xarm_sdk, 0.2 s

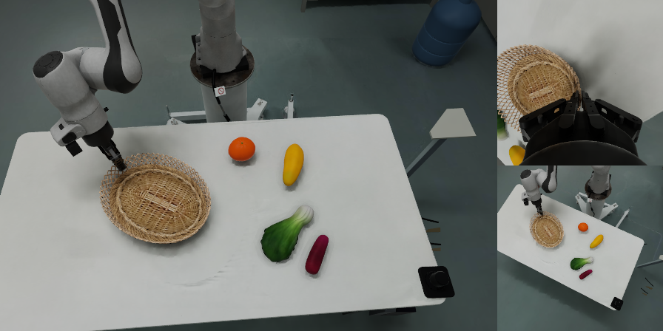R 378 -388 68, 25 10 -96, -87 -41 -27, 6. Camera 905 -168 887, -45 14 -88, 28 96 1
arm.set_servo_cartesian([377.8, -388.0, 67.5, -164.5, -0.7, -65.3])
arm.set_gripper_position(58)

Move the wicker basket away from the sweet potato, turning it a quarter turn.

arm.set_servo_cartesian([382.3, -384.8, 53.5, -164.8, 0.3, -63.7])
arm.set_gripper_position(32)
